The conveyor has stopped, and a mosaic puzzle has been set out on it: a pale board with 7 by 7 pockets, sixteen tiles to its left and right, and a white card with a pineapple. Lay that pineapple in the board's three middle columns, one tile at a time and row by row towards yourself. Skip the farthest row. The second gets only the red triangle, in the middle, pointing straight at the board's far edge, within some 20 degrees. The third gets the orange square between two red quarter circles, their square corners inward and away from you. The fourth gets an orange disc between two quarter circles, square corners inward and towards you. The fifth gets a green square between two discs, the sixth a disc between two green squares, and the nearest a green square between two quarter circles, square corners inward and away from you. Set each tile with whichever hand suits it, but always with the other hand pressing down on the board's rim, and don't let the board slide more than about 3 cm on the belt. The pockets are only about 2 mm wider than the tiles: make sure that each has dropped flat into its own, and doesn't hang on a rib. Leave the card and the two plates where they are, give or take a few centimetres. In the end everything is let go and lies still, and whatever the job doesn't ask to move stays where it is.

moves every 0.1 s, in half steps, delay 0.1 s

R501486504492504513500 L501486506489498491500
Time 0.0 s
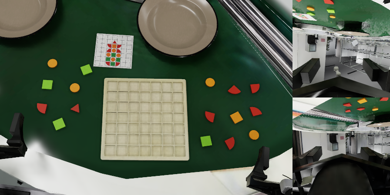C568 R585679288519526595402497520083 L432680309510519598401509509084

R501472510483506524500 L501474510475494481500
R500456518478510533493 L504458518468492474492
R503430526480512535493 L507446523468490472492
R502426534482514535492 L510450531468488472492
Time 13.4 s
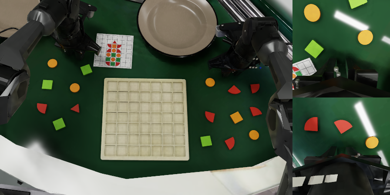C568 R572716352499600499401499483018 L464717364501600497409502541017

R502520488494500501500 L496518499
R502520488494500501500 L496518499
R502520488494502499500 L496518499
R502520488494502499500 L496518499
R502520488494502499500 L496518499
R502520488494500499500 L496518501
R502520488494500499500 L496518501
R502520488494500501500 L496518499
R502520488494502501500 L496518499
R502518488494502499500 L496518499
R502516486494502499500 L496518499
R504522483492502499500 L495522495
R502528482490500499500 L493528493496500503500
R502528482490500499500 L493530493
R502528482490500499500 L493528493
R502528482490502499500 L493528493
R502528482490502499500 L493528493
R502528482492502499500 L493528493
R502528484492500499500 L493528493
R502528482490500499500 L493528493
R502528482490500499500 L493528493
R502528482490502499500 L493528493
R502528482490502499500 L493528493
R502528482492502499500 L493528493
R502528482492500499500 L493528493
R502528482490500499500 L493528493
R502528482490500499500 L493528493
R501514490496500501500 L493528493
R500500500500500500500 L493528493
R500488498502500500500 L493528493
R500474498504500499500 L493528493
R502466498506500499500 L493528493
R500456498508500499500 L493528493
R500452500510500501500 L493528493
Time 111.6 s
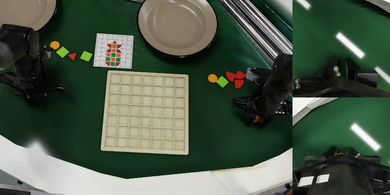C568 R584715315495596473401499514018 L443716329497597475401501514017

R498506500 L499504508498500500500
R498506500 L499504510
R500506500 L500502512500500500500
R500504500 L500502514
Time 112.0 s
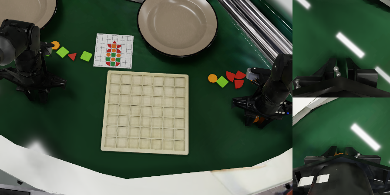C568 R584715315495596473401499514018 L443716331498597475401501514017

R500504500 L500502514502500500500
R500506500 L499502510
R500506500 L499502504
R498504500
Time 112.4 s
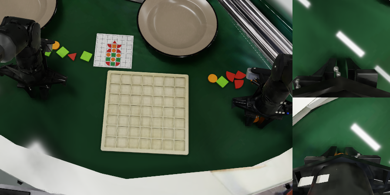C568 R584715315495596473401499514018 L443716333498597476401501514017

R500504500
R500506500
R500506500
R500504500
R500506500
R498504500
R498504500
R500506500
R500506500
R498504500
R498504500
R503506504500504500500 L497502506500494500500
R505508509500510500500 L496502513500486500500
R513508524500524500500 L494502517502478500500
R519506536500536502500 L495502521502472500500
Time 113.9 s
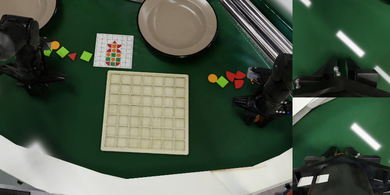C568 R584715316495596474401499516018 L443716335499597476401501511017

R519504540500544502500 L495502523504470499500
R519502540501546504500 L493502525504470499500
R518502542502538502500 L495502525506470501500
R518502544506530501500 L495502527506468501500
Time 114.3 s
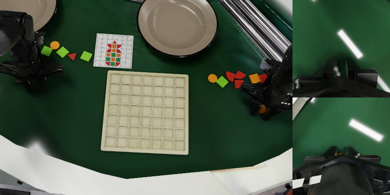C568 R589716322490597476408500538018 L441716338502597477400501496017

R516500544510516499500 L495502527506468499500
R518502544514508496500 L494500529506468499500
R518500548513504494500 L493500535506472499500
R521500552515502494500 L490498544504474499500
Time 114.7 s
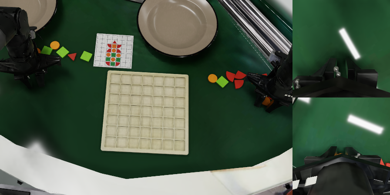C568 R592716328489597480411499546018 L440716342505598480402501480017

R525498555515502494500 L488500550510482501500
R527498555513502494500 L488500550514490502500
R527498555513502494500 L488500548515496504500
R527496553513500494500 L487498552515498504500
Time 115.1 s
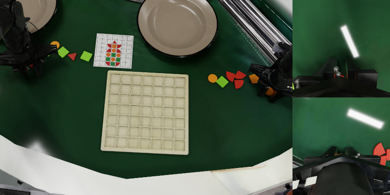C568 R595716336491599485412499547018 L438716349506598484404501471017

R519496538512500496500 L485496556513498504500
R512498527510500497500 L483496557513498504500
R504488512508500499500 L483496555513498504500
R501476506510500499500 L483494553513500504500
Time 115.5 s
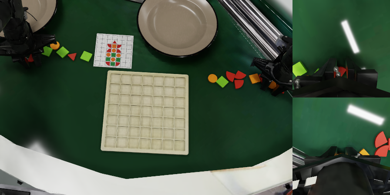C568 R597716340493599488412499547018 L436716357505599489404502471017

R500500500500500500500 L500500500500500500500
R500500500 L500500500500500500500
L504500483
R501496504 L504500485
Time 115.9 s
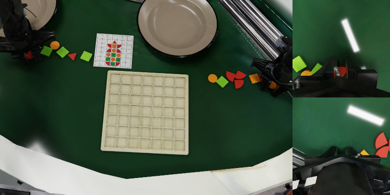C568 R597716339492599487412499547018 L436716359505599490404502470017

R501496504 L504500485
R501488504504500499500 L502492486
R501480504506500499500 L502484486500500500500
R501476504506500499500 L502478486502500500500
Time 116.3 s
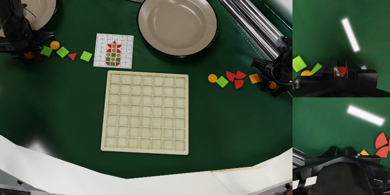C568 R597716339492599487412499547018 L436716359505599491405502470017

R501470504508500499500 L502474486504502499500
R500472502508500499500 L503472492
R500476502508500499500 L503468496506502501500
R500484500 L504470499508502501500
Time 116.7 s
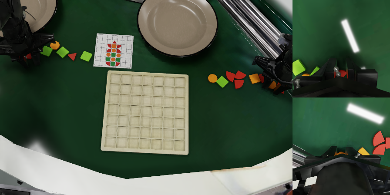C568 R597713340493599489412499547018 L436716357505599489405502470017

R500488500 L504470499506500501500
R500490502 L502474502506500499500
R501492504 L503474504506500499500
R501492504 L503474504506500499500
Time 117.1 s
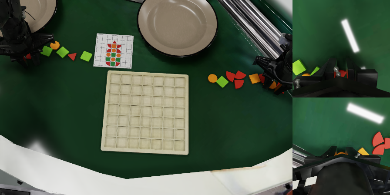C568 R597712339493599490412499547018 L436716357505599490405502470017

R499492504 L504474503506502501500
R499492504 L504474503506502501500
R501492504 L504474503506502499500
R501492504 L502474502506500499500
R499492504 L503474504506500499500
R499492504 L504474503506502501500
R499492504 L504474503506502501500
R501492504 L503474504506502501500
R499492504 L503476494
R499492504 L504476487
R501494506 L503476490
R501494506 L504466497508500501500
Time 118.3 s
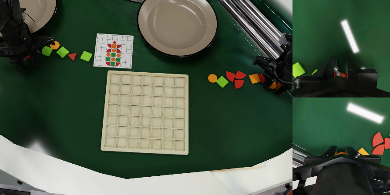C568 R597712339493599490412499547018 L436716355505599489405501470017

R501496506 L504458501512502500500
R501496504 L504456503512502500500
R501494504 L504458501512502498500
R499496506 L504466503510502499500
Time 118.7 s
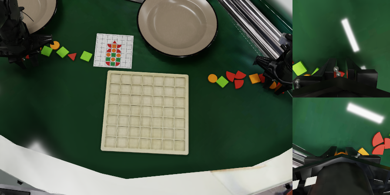C568 R597712339493599490412499547018 L435713355505599491405502470017

R501494506 L504472501508502501500
R501494506 L504476503506502501500
R501494506 L504476503506502501500
R501494506 L504476503506500499500
R501494506 L504476503506500499500
R501496506 L504476503506502499500
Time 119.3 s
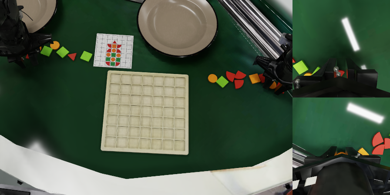C568 R597712339493599490412499547018 L435712355505600492405502470017

R501498504 L504476503506502501500
L504476503506502501500
L504476503506502501500
L504476503506500499500
L504476503506500499500
L504476503506502499500
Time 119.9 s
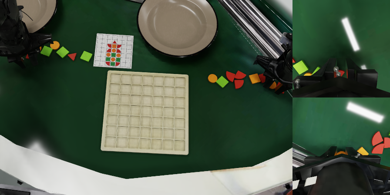C568 R598711339493599491412498547018 L435712355505600492405502470017

L504476503506502501500
L503476506506502501500
L502476514508500499500
L502476516508500499500
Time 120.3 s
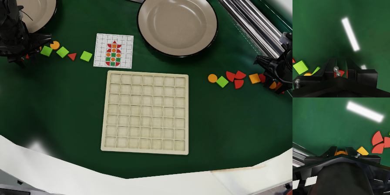C568 R598711340493599492412498547018 L435712355505600492405502470017

L502476514508500499500
L503480508
L503482506
L503482506
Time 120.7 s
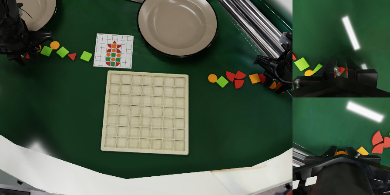C568 R598712340493599491412498547018 L435711356505600494405503470017

L505482505
L505482505
L505480505
L505482505
L505482505
L505480505
L505480505
L505482505
L505482505
L505480505
R500502500 L505480505
R500504498498500500500 L505480505
R499504496 L505482505
R499502496 L505480505
R500502498 L503482504
L503482504
L503482504
L503482504
L503484504
L504484503
L503484504
L503484504
L503484504
L503484504
L503484504
L502488502
L502490500
L500492500
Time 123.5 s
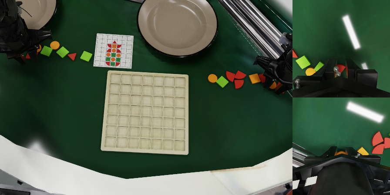C568 R598712339493599491412498547018 L435710357505600495405503470017

L500492500
L502492500
L502492500
L502492500
L502492500
L500492500
L500494500
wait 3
R495490491500486498500 L501494496500518502500
R492480483502472498500 L501492492503534504500
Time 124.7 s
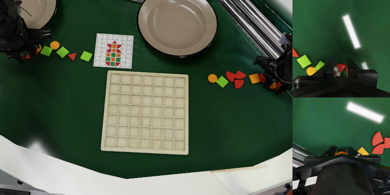C568 R598712339493599491412498547018 L435709357505600496404504471017

R487478476502462498500 L501498490501546506500
R484480472501456496500 L502508488499550506500
R484492474499458496500 L502518488495548507500
R485500480497462496500 L502522488493542505500
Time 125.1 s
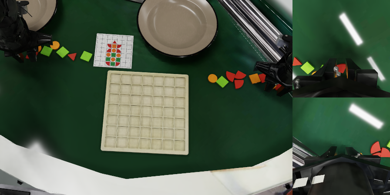C568 R597709336495599490405498531018 L435708356503600496400503493017

R488504485498468498500 L501524490493536505500
R491504491500478498500 L501526490492526503500
R493508495500486498500 L501522490494514503500
R496514497498492498500 L501518492494508503500
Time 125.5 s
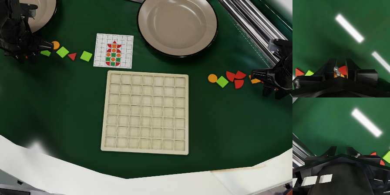C568 R595709333496599488401498517018 L435710355501600494401502511017

R496518499498494498500 L501516494496504503500
R496516499 L501514494
R496514499 L501514494
R496512499 L501514494
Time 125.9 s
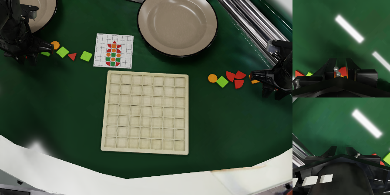C568 R595710333497599487401499515018 L435710355501600494401502512017

R496510499 L501514496
R496508499 L501514496
R498508498 L502512498
R498508498 L502512498
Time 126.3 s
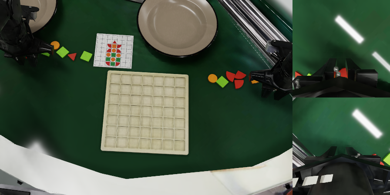C568 R595710333497599487401499514018 L435710354500600493401501512017

R498506498 L502510498
R498506498 L502510498
R498506498 L502510500
R498506498 L502510500
R498506498 L502510498
R498506498 L502510498
R498504498 L502510498
L500510500
L500510500
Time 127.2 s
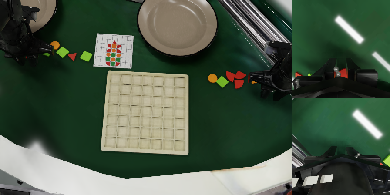C568 R595711333498599487401499513018 L435710354500600493401501513017

L500508500
L500508500
L500508500
L502506500
L502506502
L500506502
L500506502
L500506502
L500506502
L500506502
L500504502
hold
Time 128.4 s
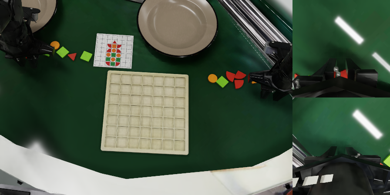C568 R595711333498599487401499513018 L435711354500600492401501513017

hold
hold
R500510502 L500510500496500501500
R500516502498500500500 L500518502
R500520502 L501520504494500501500
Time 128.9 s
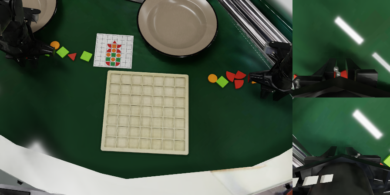C568 R595712333498599487401499513018 L435713354500600491401501513017

R500520502496500503500 L501516506494500501500
R500514502 L501508506
R501510508 L501504506
R500506516 L501502510502500500500
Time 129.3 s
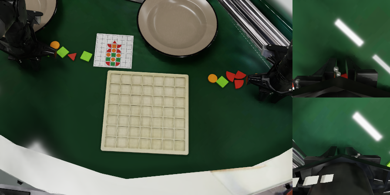C568 R595715332497599484401499513018 L435716355499599489401501513017

R501504520 L502500512
R500500518 L501500508
R500498512 L501500506
R499498506 L501500504
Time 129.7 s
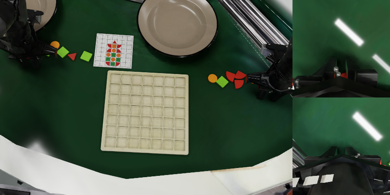C568 R595716334497599484401499513018 L436716355499599489401501513017

R499498506 L501500504
R499498506 L501500504
R499498506 L501498504
R499498506
R499498506
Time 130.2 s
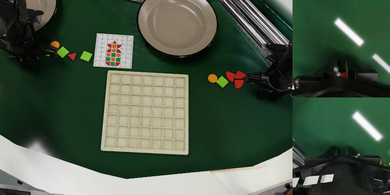C568 R595716334497599485401499513018 L436716356499599489401501513017

R499498504
hold
hold
R503500504500506500500 L499502506502492500500
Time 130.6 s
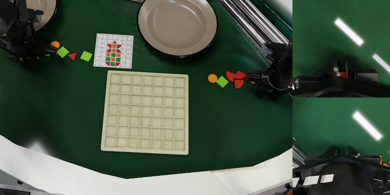C568 R595716335497599485401499513018 L436716356499599489401501513017

R505500509500512500500 L498504512502486500500
R508500517502522500500 L495502521504476499500
R511500521506528499500 L489502526506466499500
R515500524504532499500 L486502528506462497500
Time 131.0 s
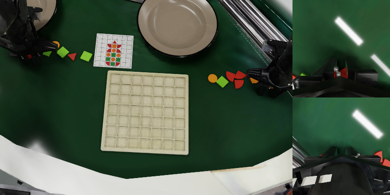C568 R596716337497599486402499518018 L436716358500600491400500507017

R520498526504534499500 L486502530504460497500
R519500520504524499500 L489502522502470498500
R513500510502514500500 L494500513500482498500
R508490499502508500500 L496492499502490498500
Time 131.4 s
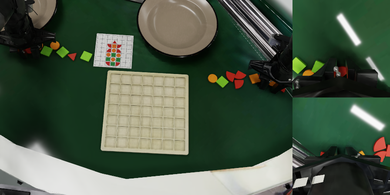C568 R597716341496599488405499531018 L434716363500600494400500491017

R505480491 L499482490502494498500
R494468473502502500500 L506472467500498498500
R484458454500500500500 L512462450
R498436484512502498500 L502436484512496496500
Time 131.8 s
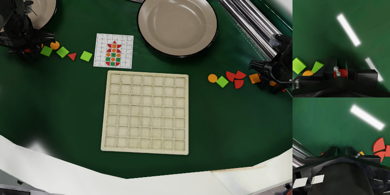C568 R597714339496599488405499532018 L434715361500600493401500489017

R515420524524506495500 L494416527524494497500
R516404528529504494500 L492402531530494496500
R513394519529504494500 L494392517530494496500
R509422507522504495500 L497422504520496495500
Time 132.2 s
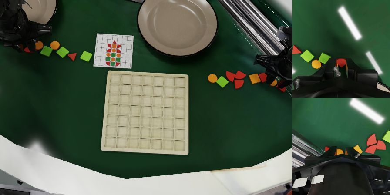C568 R597703341498600498405498532018 L434704363501600504401502489017

R508456503512504498500 L498456500510496497500
R506482501506504499500 L498482498
R506490501 L498488498
R508490503 L498488500
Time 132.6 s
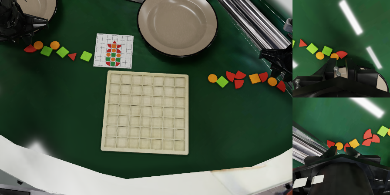C568 R597696341499600504405498532018 L434697363501600510401502489017

R508490503 L498488500
R506490503 L498488500
R506490503 L498488500
R508490503 L498488500
R508490503 L498488500
R508490503 L498488500
R506490503 L500492500
R506490503 L500496502
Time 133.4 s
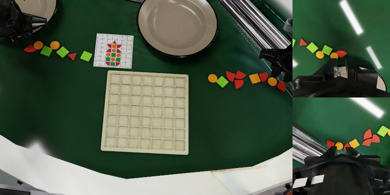C568 R597696341499600504405498532018 L434696363502599510401503488017

R506492503
R506492503
R506492503
R504492503
R504492503
R504494501
R504496501
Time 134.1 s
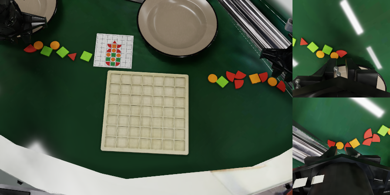C568 R598696341499600504405498532018 L434696363502599510401504488017

R502496502
R502496502
R502496500
R502496502
R502496502
R502496502
R502496502
R502496502
R502496502
R478500501503514508506 L514498498502516502500
R453502498504528518506 L526498499503534504500
R433506497503536524509 L534498499503546506500
R425508500503538526507 L542500498503554508500
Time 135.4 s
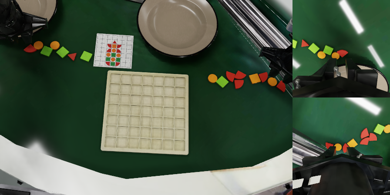C568 R595696340494600505409493542024 L435696363502599511400503496017

R420508503501538526509 L544500500505554507506
R420510503501540526507 L542500500505554507506
R419510501497540527509 L540500501505554507500
R419512501497540527507 L541502503505554507500
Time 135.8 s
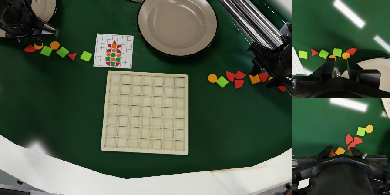C568 R583696340483598508423482562036 L441695362503599511403500524022

R419514501494540527510 L541504503505554507500
R417514501493540525507 L543504504507554507500
R417514501489540526509 L541506505507554507505
R417516501490540528507 L541508507505554507505
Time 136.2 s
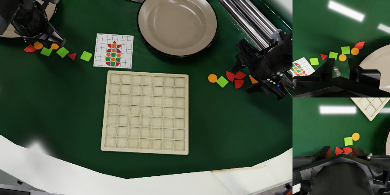C568 R571698339473596509442476578048 L447695362504599511414497551023

R417518499486542528510 L541510505505554507505
R417522499483542526507 L543512506505554507500
R417524497481540527509 L543516506505554507500
R417528497479540527506 L543518508505554507500
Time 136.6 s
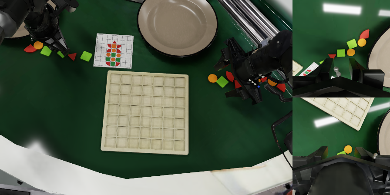C568 R559699339463592510465476590060 L453696362504599511432495573029

R415532495475540525509 L543518508505554507500
R419530497475538524507 L541516509505550507500
R439524496480528519500 L532512510505536505500
R447522495484524516507 L527512508505532505506
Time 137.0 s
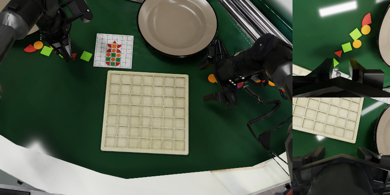C568 R548703339455589510487483598069 L459698362504599510454493589029

R451522494484522514507 L525512509505530505506
R453522494484522514500 L523512509504530503500
R457520494484518514500 L521510509504526503500
R467516494487512512500 L515508508504518503500
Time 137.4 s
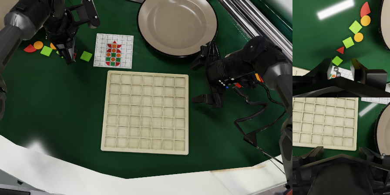C568 R542705339452587510499489599076 L462699362504599510468492594035

R475518495491508507500 L513506508504512501500
R483522496491504505500 L509506507504506501500
R485526494490502503500 L507504507504506501500
R485528494490502503500 L507506507
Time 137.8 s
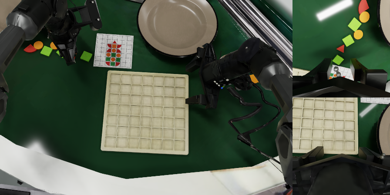C568 R540707339450586508503492600076 L463699362504599510472491596035

R485524496493502505500 L505506507
R488518498495502505500 L505506507
R488512498495500505500 L505506507
R488508498497500504500 L505506507
